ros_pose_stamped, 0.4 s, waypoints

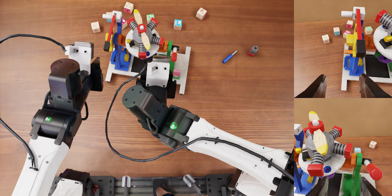R 329 7 257, 95 -8 -30, -8 -100 2, 36. L 344 193 259, 86 -12 -50, -14 -99 0, 38. Camera 37 35 886, 30 0 -95, -1 -100 -1
right_pose: {position: {x: 0.3286, y: 0.0071, z: 0.2569}, orientation: {x: 0.805, y: -0.027, z: 0.592, w: 0.030}}
right_gripper: {position: 0.0356}
left_pose: {position: {x: 0.3438, y: 0.1929, z: 0.2587}, orientation: {x: 0.865, y: -0.060, z: 0.497, w: 0.033}}
left_gripper: {position: 0.0385}

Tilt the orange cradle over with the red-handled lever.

right_pose: {position: {x: 0.3206, y: -0.0355, z: 0.2368}, orientation: {x: 0.776, y: -0.076, z: 0.623, w: 0.062}}
left_pose: {position: {x: 0.3652, y: 0.1632, z: 0.2508}, orientation: {x: 0.860, y: -0.082, z: 0.501, w: 0.047}}
left_gripper: {position: 0.0397}
